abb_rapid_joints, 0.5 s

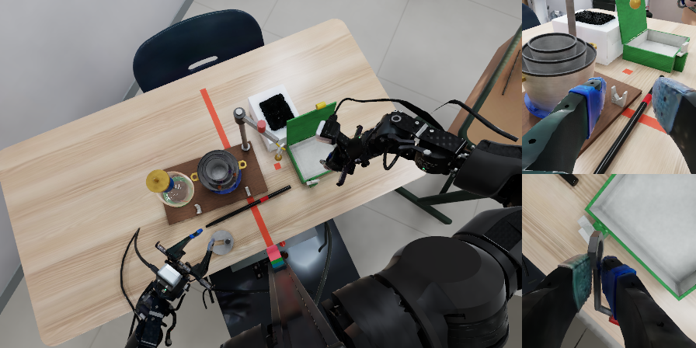R joints 30 76 -62 97 76 22 -45, 218 -217 137, 9 39 -91, 63 -73 -25, 5. L joints 11 -45 36 64 -1 -27 -72, 176 130 144, 50 -86 5, -87 -50 1, 32. Camera 144 1 770, 18 -8 -98, -41 -91 0
T_ROB_R: MoveAbsJ [30.0,76.5,-61.6,97.5,75.8,22.3,-44.7], vmax, fine, tool0;
T_ROB_R: g_MoveTo 5.4;
T_ROB_L: MoveAbsJ [11.5,-44.7,36.2,64.3,-1.2,-27.1,-71.6], vmax, fine, tool0;
T_ROB_L: g_MoveTo 32.1;

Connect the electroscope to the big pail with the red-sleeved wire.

T_ROB_R: MoveAbsJ [28.7,88.4,-58.5,108.3,85.4,22.8,-29.3], vmax, fine, tool0;
T_ROB_R: g_MoveTo 0.0;
T_ROB_L: g_MoveTo 31.8;
